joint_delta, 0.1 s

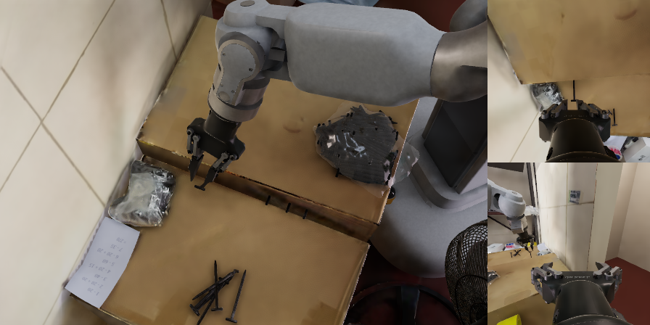R joints -105 57 70 134 42 -32 -22, 422 -329 197, 93 28 -25, 29 -96 1, 102. L joints 143 87 -82 -62 -9 9 62, 671 17 71, 40 15 -91, -59 80 -12, 21. Camera 744 373 961, -16 -37 -92, -92 40 0

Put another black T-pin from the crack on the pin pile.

L502502493494501510502501
